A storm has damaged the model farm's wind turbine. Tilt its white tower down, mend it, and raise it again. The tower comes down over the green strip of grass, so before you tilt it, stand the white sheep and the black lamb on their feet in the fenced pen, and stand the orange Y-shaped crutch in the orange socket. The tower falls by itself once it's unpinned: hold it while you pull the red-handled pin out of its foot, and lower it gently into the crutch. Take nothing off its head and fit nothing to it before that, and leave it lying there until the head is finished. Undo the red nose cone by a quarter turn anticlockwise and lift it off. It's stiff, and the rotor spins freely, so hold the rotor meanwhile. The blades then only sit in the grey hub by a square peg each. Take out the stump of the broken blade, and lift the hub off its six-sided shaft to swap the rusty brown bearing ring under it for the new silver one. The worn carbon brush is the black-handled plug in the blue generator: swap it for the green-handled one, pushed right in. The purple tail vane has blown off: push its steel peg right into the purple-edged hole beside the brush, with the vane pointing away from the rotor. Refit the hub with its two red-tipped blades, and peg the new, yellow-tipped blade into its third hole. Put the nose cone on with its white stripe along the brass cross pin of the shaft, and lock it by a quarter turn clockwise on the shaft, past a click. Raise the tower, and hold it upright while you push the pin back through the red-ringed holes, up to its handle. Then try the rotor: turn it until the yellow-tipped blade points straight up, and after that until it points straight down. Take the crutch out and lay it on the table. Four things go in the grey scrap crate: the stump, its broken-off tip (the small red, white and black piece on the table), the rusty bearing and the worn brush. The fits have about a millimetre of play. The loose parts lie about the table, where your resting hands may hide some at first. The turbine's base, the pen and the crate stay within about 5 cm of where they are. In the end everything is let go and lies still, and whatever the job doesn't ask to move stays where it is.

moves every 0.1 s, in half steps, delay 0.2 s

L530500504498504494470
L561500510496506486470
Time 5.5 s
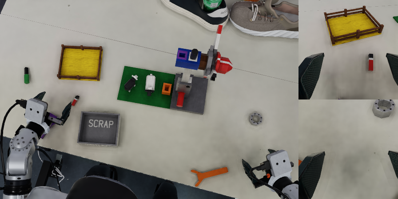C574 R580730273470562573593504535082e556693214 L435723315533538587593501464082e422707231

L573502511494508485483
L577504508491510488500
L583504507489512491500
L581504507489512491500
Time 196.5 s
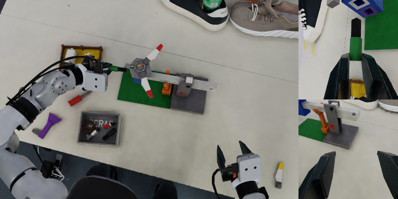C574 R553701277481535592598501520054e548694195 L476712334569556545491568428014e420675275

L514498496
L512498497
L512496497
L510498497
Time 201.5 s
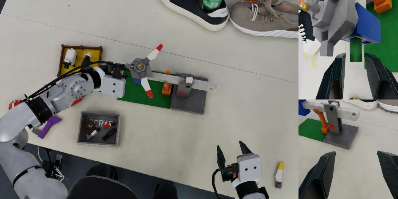C574 R553701277481535592598501520054e548694195 L488712332570556544488570430025e424676278

L486486487
L472472474
L466460466
L458466460503512503500
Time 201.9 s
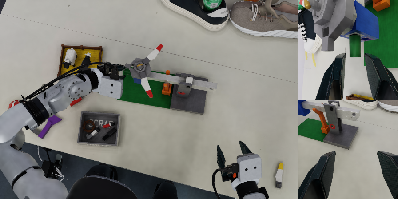C574 R553701277481535592598501520054e548694195 L485711331569557544487571431025e422674277

L459482457505524511500
L458500462509532518519
L460508465513536524519
L455516471514536527511
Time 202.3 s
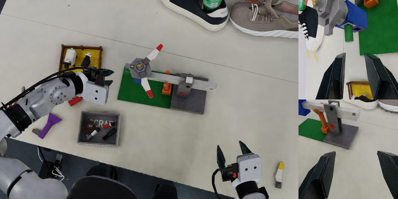C574 R553701277481535592598501520054e548694195 L477706324570559541479571433029e415669271

L450520470512536528500
L448524470512536528500
L448524470512534528500
L448524469512534528500
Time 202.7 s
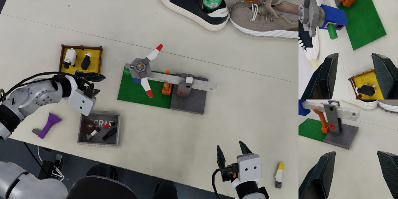C574 R553701277481535592598501520054e548694195 L470707319569566531455572447044e413666268

L446524469512534528500
L446524469512534528500
L447524471512534528500
L445522471512534528500
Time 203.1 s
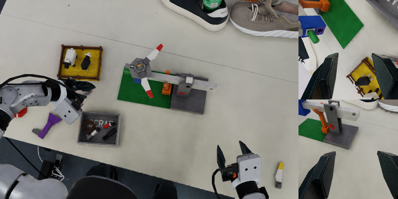C574 R553701277481535592598501520054e548694195 L461711314563574523434566465044e412664266

L445520471512534528500
L445520471512532528500
L445522471512532528500
L445522471512532528500
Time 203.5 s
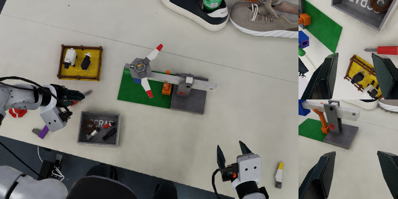C574 R553701277481535592598501520054e548694195 L453714309554582516419556486044e411663264

L445520471512534530500
L445520471512534530500
L445520471512534530500
L443522472512534530500
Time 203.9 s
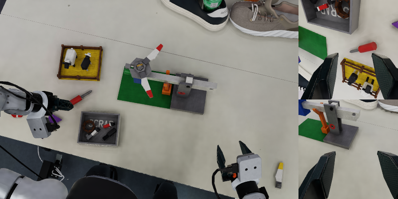C574 R553701277481535592598501520054e548694195 L444717304544589514410543508044e410661262

L445520473512534528500
L448520477511532526500
L455518479511526524500
L459518480508522521500
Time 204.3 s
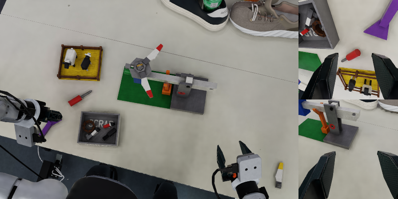C574 R553701277481535592598501520054e548694195 L435719299532594512409527530044e409657258

L474514486503512512500
L476512488503510510500
L476512488503508510500
L474512486501510512500
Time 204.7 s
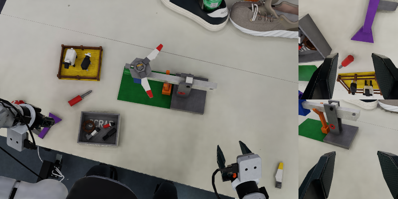C574 R553701277481535592598501520054e548694195 L430721297525596514411517543044e409654255

L476512488501508512500
L474510486501508512500
L474510486501508510500
L478510487500506508500
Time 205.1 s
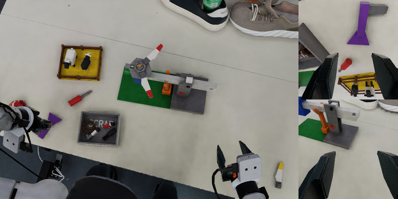C574 R553701277481535592598501520054e548694195 L428722296521597515414511549044e409653254

L483510490500502506500
L486508493
L486508493
L486506493
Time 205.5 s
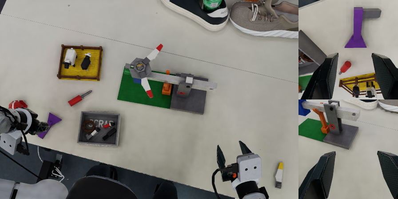C574 R553701277481535592598501520054e548694195 L426722295519597516416508553044e409652252

L486506493
L489504497
L491502498
L496502499
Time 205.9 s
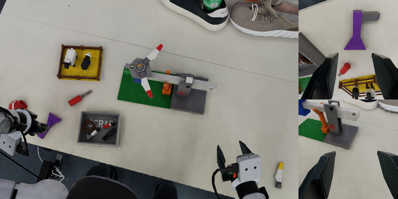C574 R553701277481535592598501520054e548694195 L426723294518597516415508553044e409652252

hold
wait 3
L503526503
L506550507496500501500
L507558511
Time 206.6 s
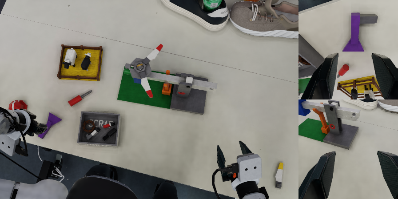C574 R553701277481535592598501520054e548694195 L425724294517597515415507552044e409653253

L503550510
L500536508
L503530505
L505526505
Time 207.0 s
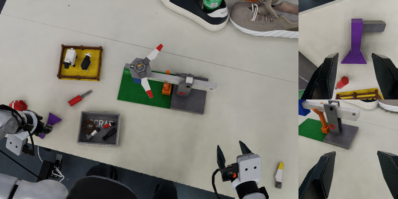C574 R553701277481535592598501520054e548694195 L426733295517598513415508552044e409658257

L505526505
L503516503
L502506501
hold
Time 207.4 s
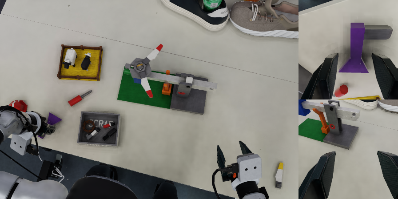C574 R553701277481535592598501520054e548694195 L427738296517598513415508552044e409661259

hold
L502502499498502501463
L502502499498502501463
L502500499498502501477
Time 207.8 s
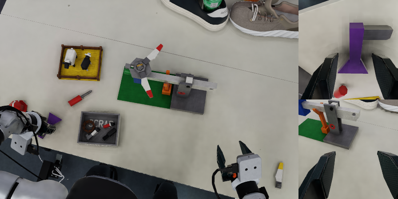C574 R553701277481535592598501520054e548694195 L426738296517598514415507552037e409662259

L504500499499500498493
L504500499499500498493
L504500499499500498493
L504490499
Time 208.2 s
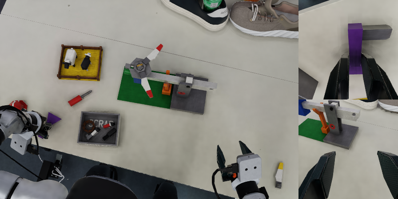C574 R553701277481535592598501520054e548694195 L426738296516598514415507552014e409662259

L502480499
L500460500
L499448504
L502462501
L504482501
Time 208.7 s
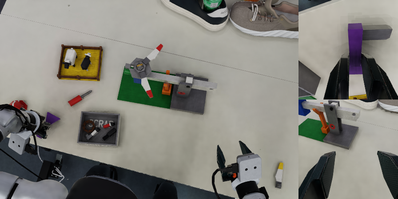C574 R553701277481535592598501520054e548694195 L426734296516598513415507553014e409660258

L502494501
L501494504
L501496504
L499496504
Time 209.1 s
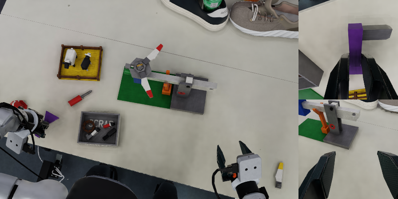C574 R553701277481535592598501520054e548694195 L426731296516598512415507553014e409658257

L499496504
L499498504
hold
hold
hold
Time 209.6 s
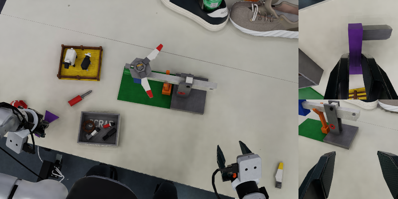C574 R553701277481535592598501520054e548694195 L426731296516598513415507552014e409658257

hold
L517480502494494487490
L534462503490488472490
L544450503486482462490
L544448503483482459490
L546448502483482459490
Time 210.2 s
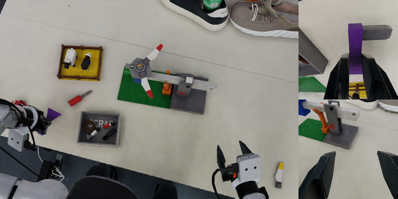C574 R553701277481535592598501520054e548694195 L430727297526596511414517548014e409658257

L546450502483482459490
L546452500482484457490
L546452502484484455490
L544452503484484455490
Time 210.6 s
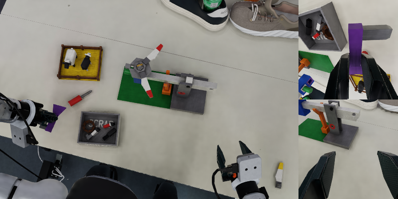C574 R553701277481535592598501520054e548694195 L438718298547588507417542536014e409657258

L544452503484484455490
L542454501484484455490
L540456502484484455490
L540460502484486455490
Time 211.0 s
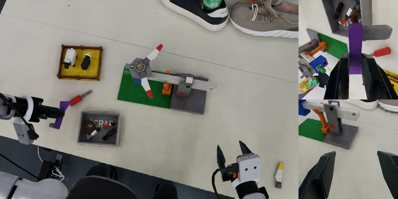C574 R553701277481535592598501520054e548694195 L445709299568573505427565523014e409658259

L537464500482486455490
L535466499480486456490
L533468499480484456490
L531470500480484456490
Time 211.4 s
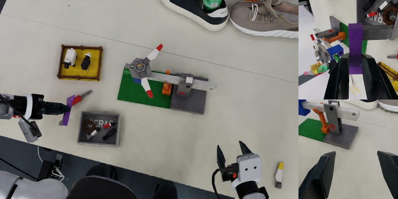C574 R553701277481535592598501520054e548694195 L451702300584554507445583510014e409659260

L530472502480484456490
L528474503478484456490
L526476503478484456490
L524480504476482457490
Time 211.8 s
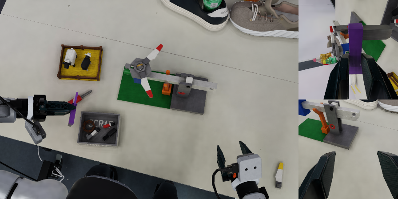C574 R553701277481535592598501520054e548694195 L456698300594533510467594495014e409661260

L524484506474482459490
L524488506473482460490
L523490508471482460490
L519496509469480463490
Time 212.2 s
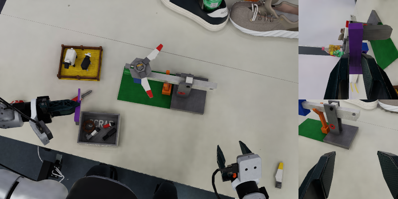C574 R553701277481535592598501520054e548694195 L460695301598513518491598480014e409664261

L517498510470480465490
L518504512468478467490
L518508512467478470490
L516512514465476470490
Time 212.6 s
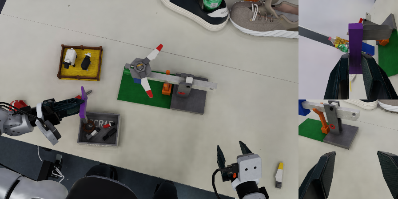C574 R553701277481535592598501520054e548694195 L463694303596496529514592464014e409667261

L517516516464476473490
L518520520464474475490
L518524520463474477490
L518530522463472477490
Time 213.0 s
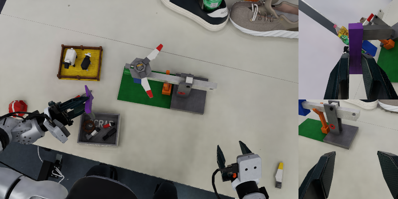C574 R553701277481535592598501520054e548694195 L465696306589488544535580451014e409670262

L518532522463472479490
L519534524463472479490
L519536526464470481490
L520540528464470481490
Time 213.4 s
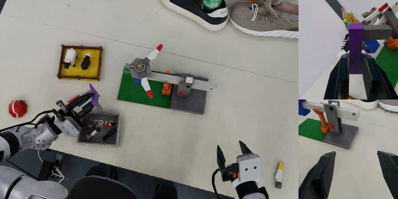C574 R553701277481535592598501520054e548694195 L468701310578488561553564445014e410675263

L520540528464470483490
L523538531466468482490
L525538531466468482490
L525540532468468482490
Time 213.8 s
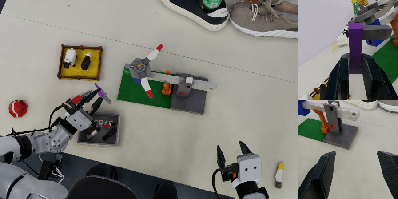C574 R553701277481535592598501520054e548694195 L471708316564494577570546445014e413680265

L524538535470468481490
L524534537474470482490
L522530535475470484490
L521526532479474485490
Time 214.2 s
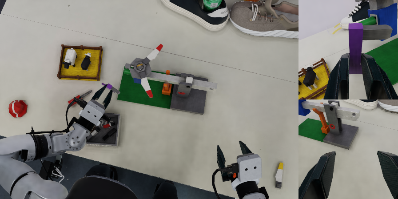C574 R553701277481535592598501520054e548694195 L475716322547505588584528454014e418688268

L522522529483476484490
L520518528488480485490
L519512524491482488490
L515506519491486490490
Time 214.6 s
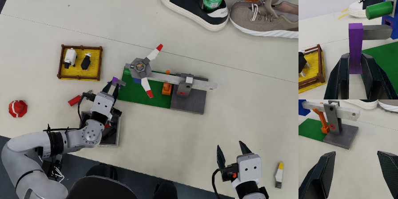C574 R553701277481535592598501520054e548694195 L478722328532514594593516466014e425694271

L515500510496492493490
L515498508498496492490
L519496507497496490490
L519496509497494490490
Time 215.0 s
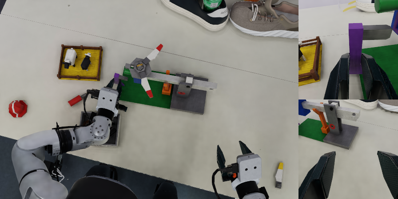C574 R553701277481535592598501520054e548694195 L478725331523518595596511474014e429697272

L520498511497494490490
L520498511495494491490
L517494508498496492490
L515490502500500494490
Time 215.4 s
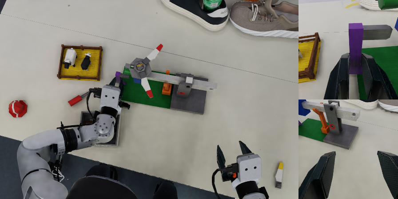C574 R553701277481535592598501520054e548694195 L479727333519521596598507479014e432698272

L515490500503502495490
L516488498503504495490
L516488498503504495490
L518486497503504495490
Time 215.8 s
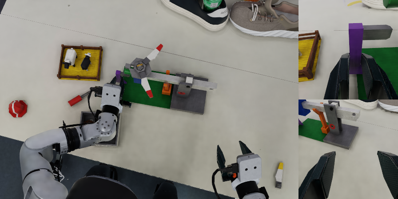C574 R553701277481535592598501520054e548694195 L479728334517522596598506482014e433698273

L514488498503504495490
L510492499
L506494498
L504496499
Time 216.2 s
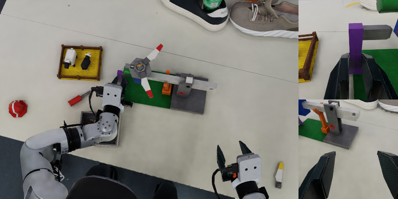C574 R553701277481535592598501520054e548694195 L481727333518522596598504481014e434698273

hold
hold
hold
L503498497498498501490
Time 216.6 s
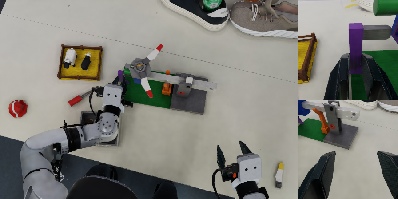C574 R553701277481535592598501520054e548694195 L482726333519521596598503480014e434698273

L508498492494498500490
L508500490492498500490
L504504493492498500490
L499504498
L498504501
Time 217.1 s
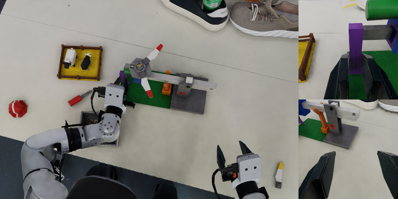C574 R553701277481535592598501520054e548694195 L483725332519522596598503480014e434698273

L498504499
L498504499
hold
L498504501
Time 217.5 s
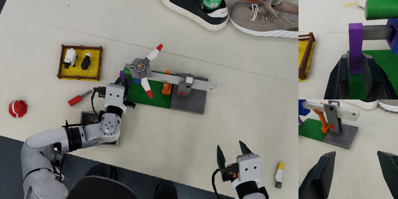C574 R553701277481535592598501520054e548694195 L483725332518523595598503480014e434698274

hold
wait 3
L504500499501500502490
L508500498
L510500497
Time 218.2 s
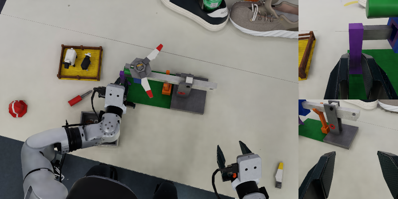C574 R553701277481535592598501520054e548694195 L483726332518524595598503481014e435698274

L512500497
L516498498
L518498497
L517498495
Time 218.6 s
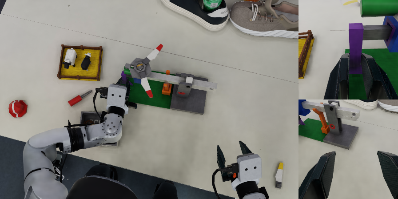C574 R553701277481535592598501520054e548694195 L484726332517525595598503482014e436699274

L519498495
L519498495
L520498497
L520498497
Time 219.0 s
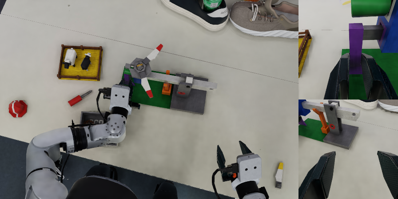C574 R553701277481535592598501520054e548694195 L486726331516525595598503483014e438699274

L520498497
L515498496
L515496496503504503490
L517496495505506503490
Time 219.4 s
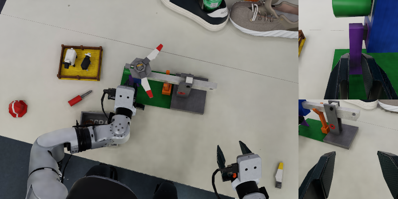C574 R553701277481535592598501520054e548694195 L490726331517525595598503482014e440700274

L517496493504508501490
L523494492504510499490
L528494490501512498490
L528494490502514499490
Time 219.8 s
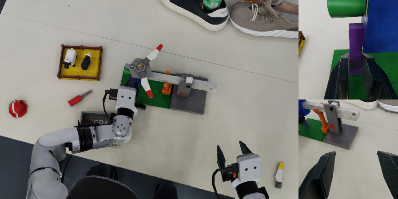C574 R553701277481535592598501520054e548694195 L490726331516524596598504482014e441700274

L527494491504514499490
L527494491504512499490
L525492491503512497490
L500500500500500500490
hold
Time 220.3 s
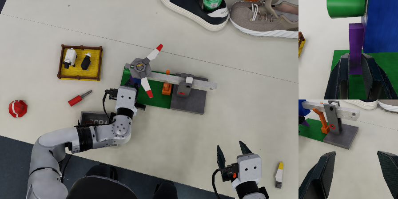C574 R553701277481535592598501520054e548694195 L490726331517524596598505481014e441700275

hold
L506500498
L506500498
L506500498
R522512484494508502485 L504500499
R545524467490514501485
R561530457485520500492 L501500498
R567530455487520497500 L501500498500502500519
